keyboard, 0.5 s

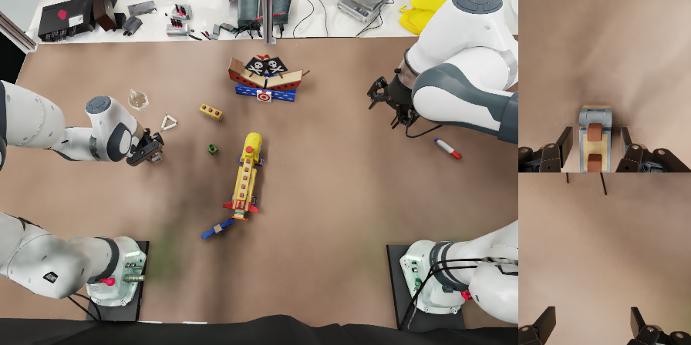R 333 656 385, 0 100 0, 66 0 -75, 81. L -463 924 392, -1 100 -1, -81 -1 -58, 56. Camera 946, -4 95 32, 100 4 0

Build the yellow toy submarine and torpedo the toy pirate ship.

L> a1 f1 x43
